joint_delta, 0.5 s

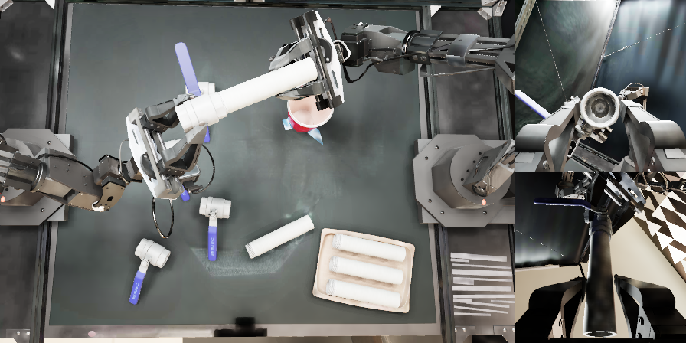R joints -38 12 30 -61 -97 -161, 97 -44 332, -52 71 47, -85 -36 -39, 32. L joints -15 -2 53 -39 -87 -170, 44 74 338, 47 -75 46, -88 -38 29, 42. Camera -116 6 863, 15 -3 -99, 0 -100 4

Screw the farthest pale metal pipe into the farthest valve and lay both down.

R481482530550510699468 L591479516632540631458
